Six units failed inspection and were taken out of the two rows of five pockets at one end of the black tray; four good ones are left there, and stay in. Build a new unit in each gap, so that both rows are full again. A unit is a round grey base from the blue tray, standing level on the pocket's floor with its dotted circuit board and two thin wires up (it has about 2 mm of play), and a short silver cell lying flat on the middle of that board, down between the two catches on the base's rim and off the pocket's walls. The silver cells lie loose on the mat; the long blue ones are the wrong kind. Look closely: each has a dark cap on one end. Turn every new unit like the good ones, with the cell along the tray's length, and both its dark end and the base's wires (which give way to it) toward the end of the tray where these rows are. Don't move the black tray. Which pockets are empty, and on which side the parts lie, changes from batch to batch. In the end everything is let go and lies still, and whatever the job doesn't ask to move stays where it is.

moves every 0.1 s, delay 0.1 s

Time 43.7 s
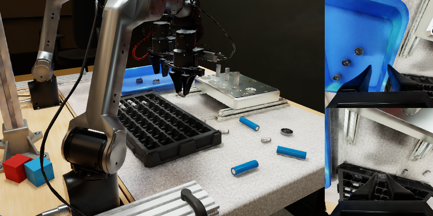C524 R510577462500600502569502427023 L498578513501600501565500424040

R450502521500520501490 L487507545
R460506513500518500490 L488514536501498500500
R476507506500512500504 L492515524
R489508503500508499500 L494516515
R498505501500505499490 L497510508
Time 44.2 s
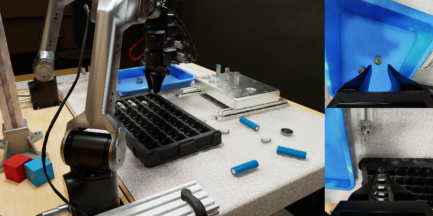C524 R493580468499600502552502414023 L493583526501600501568500427040

R502502500 L499504505
R504501500 L499500504
R504501500 L499499504
R503500500 L499499504
R504500499 L499499504
R503500499 L499499503
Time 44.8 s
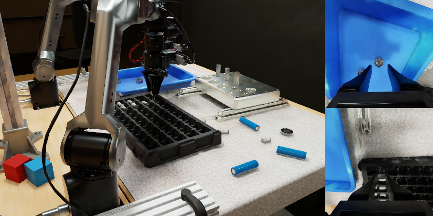C524 R493580468499600502550502413023 L493584526501600501568500426040

R503500500 L499499503
L500499502
hold
hold
R500499500500499500504
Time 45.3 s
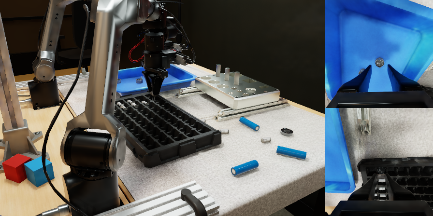C524 R493580468500600502550502413023 L493584527501600501567500426040

R502503499 L501503501
R504506499500500500490 L501506501
R504510499 L501511500
R504513498 L500514500
R504513498 L499515499
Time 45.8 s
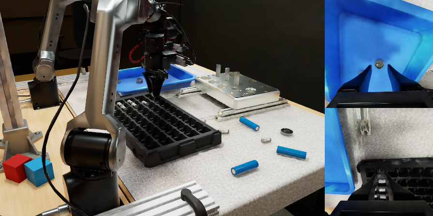C524 R494582468500600502550502413023 L494586527502600501567499426040

R503512499 L499513499
R502508499 L499510499
R502506499 L499507499
R502504499 L499505499
R502503499 L498504499
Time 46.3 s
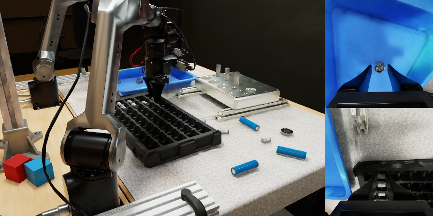C524 R494585468500600502549502413023 L494589527502600501567499426040

R502502499500500499504 L498503499
R502501498 L498503499
R502501498500500500490 L499502499
hold
hold
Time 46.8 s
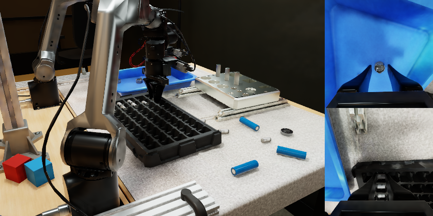C524 R494586468500600502549501413023 L494590527502600501567500426040

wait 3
R500499500500500500504
R500499500500500500490
R499499500500500500493
R499499500500500500493
R499498500500500500493
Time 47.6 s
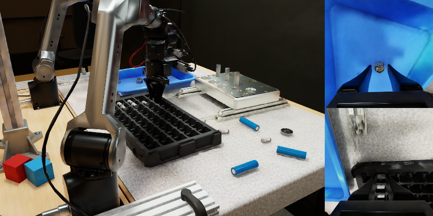C524 R494586467500600502549501413023 L494590527502600501567500426040

R498497500
R497497501
R496497501
R496498501
R496498501
R497498500
R497499500
R496499501
R497499500
R498499500
R498499500
R498499500
R498499500
R498500500
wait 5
R500500500500500500514 L500500500500500500480
R500500500500500500507 L500500500500500500480
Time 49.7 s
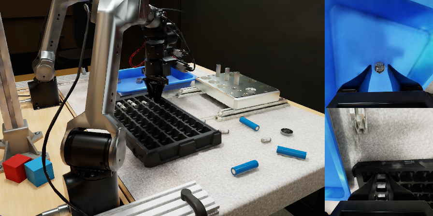C524 R494586468500600502549502413028 L494590527502600501567500426031

L500500500500500500489
L500500500500500500494
L500500500500500500494
L500500500500500500494
L500500500500500500504
R500492500 L500490500
R500485500 L499479500
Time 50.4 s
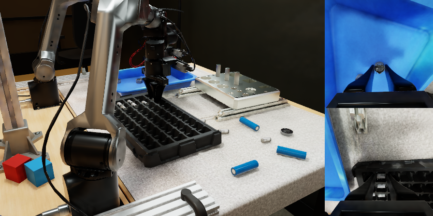C524 R494586467500600502549501413030 L494590527501600501567500426027

R504476496 L499467496
R508469492501502500500 L500457492
R521474476501504500500 L496461477501502498500
R532481462500507500500 L492470462501503498500
R549492448499511500500 L490483446500505498500
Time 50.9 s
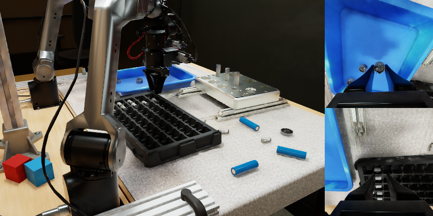C524 R497576461501600502546501411030 L492579521501600501566500425027

R559500442499513500500 L489492436500506499500
R566502444500514500500 L494497433500507499500
R570502448501515500500 L500497433500507498500
R570504452502516499500 L505498435500507498500
R569507452502516499500 L506499436500508497500
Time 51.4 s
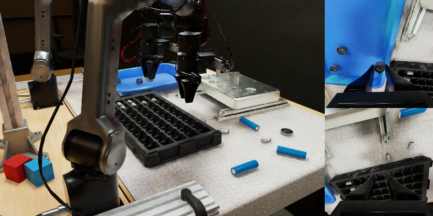C524 R523576437500600500525500403030 L488578494499600500557501418027

R558516458501513500500 L505503445500507497500
R548522463501511500500 L504506453500506497500
R530524476501506500500 L503506470500503498500
R518525486501503501500 L502505481
R508518495 L502503491
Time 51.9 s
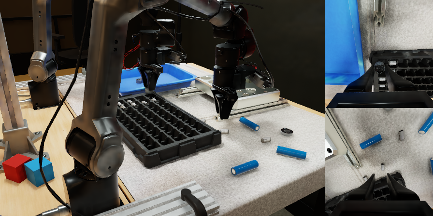C524 R541582422502600501508500400030 L489581477500600501550500413027

R504511499 L502502496
R503507500 L502501497
R503506500 L501501498
R503506500 L501501498
R502505500 L501500498
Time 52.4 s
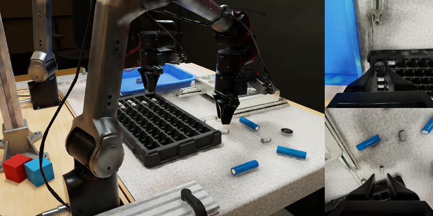C524 R541584422501600501509501400030 L489581477501600501550500413027

R501503500 L501500498
hold
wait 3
R502504499 L500502499
R503508498 L501504498
R503512498 L500507498
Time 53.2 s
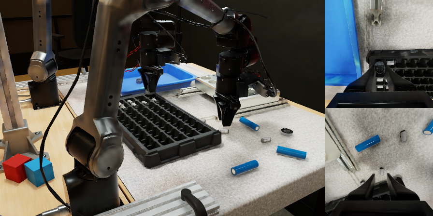C524 R542586422501600502509501400030 L490581476501600501550500414027

R502514498 L500508499
R501513499 L500507500
R500511500 L500506500
R500507500 L500504500
R500505500 L500503500
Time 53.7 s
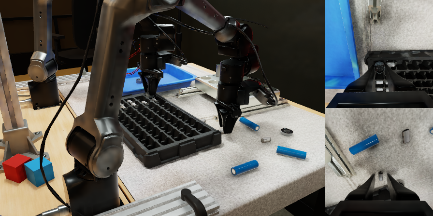C524 R543591422501600501509501400030 L490584475501600501550500414027

R499503500 L500502500
hold
hold
hold
hold
L499499500
L500498500
L500498501
L500498501
L500499501
L500500501
hold
hold
L500500501
L500501501
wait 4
R501499500500501499477 L500500501500501500514
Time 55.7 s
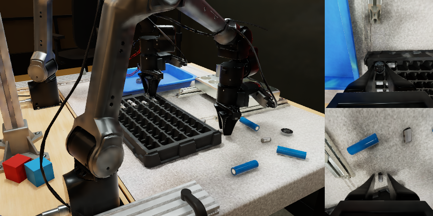C524 R543591422501600501509501400030 L490585475501600501550500414027

R500500500500501499477 L500500500500501500509
R500500500500501500490
hold
hold
hold
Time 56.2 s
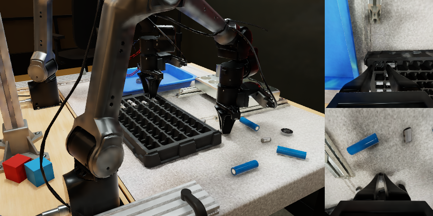C524 R543592422501600501509501400011 L490585475501600501550500413036

R501499500500500500504
R501488500 L500494500
R500476500 L500488500
R497463504500496499500 L498481504
R494453508500492499500 L496474508
R483459521500478498500 L489476520500498499505
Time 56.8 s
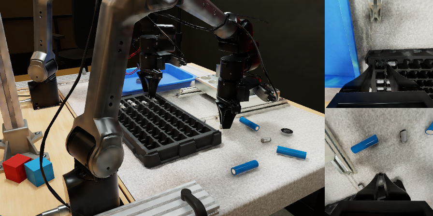C524 R542584422500600501510501401011 L488582476499600501549501413036

R472470532499466499500 L482480531500497498505
R462482552498450499500 L470487544500496499500
R458489567498440498500 L459493553501495500500
R453496577498435498500 L458496558501493500500
R449499580497433498500 L461496560501492499500
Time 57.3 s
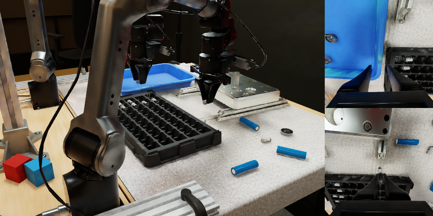C524 R528576445501600502569501428011 L476578494499600500555501417040

R443499573497434498500 L466496562501490498500
R438498565497434498500 L469496563501490498500
R434499547498436498500 L468499562502489499500
R432500534498438498500 L465501560502489499500
R443504519498448498500 L467508549502491499500
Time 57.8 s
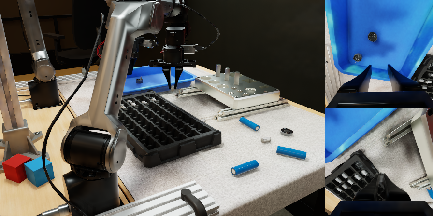C524 R503577472501600502599499511011 L462579519500600500568500427040

R453507512499457498500 L471513540502493499500
R470508505499472498500 L480514525501495499500
R485509502499483499500 L488513515
R496507501500492499500 L495509507
R500504501500496499500 L498504504
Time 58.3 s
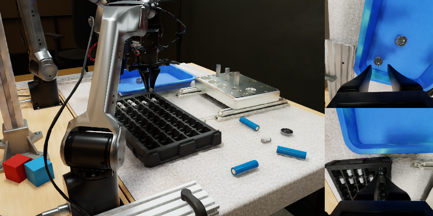C524 R489580475500600501588499548011 L454584530501600501573500432040

R501502501 L499501502
hold
hold
hold
R501503501 L500504502
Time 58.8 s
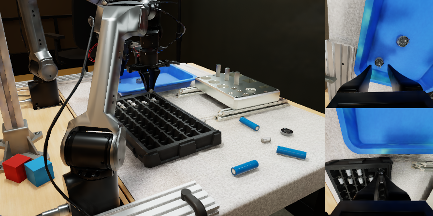C524 R489580475501600501587499549011 L454584530501600501573500432040

R501506501 L500508501
R501508501 L500512501
R500511500 L500514501
R500511499 L500513501
R500510499 L500511501
